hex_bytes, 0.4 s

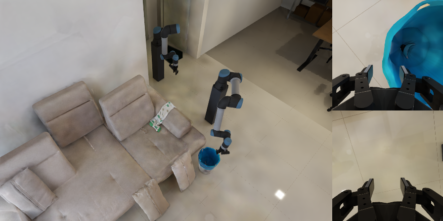R 143 2191 2424, 0 100 0, -51 0 86, 48. L 641 2344 1205, -13 99 -1, -98 -13 -12, 48. Camera 2677, 0 79 62, 100 -1 0

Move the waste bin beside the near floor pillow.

8008008008008008006EB7D4B5B2149137F57FB705
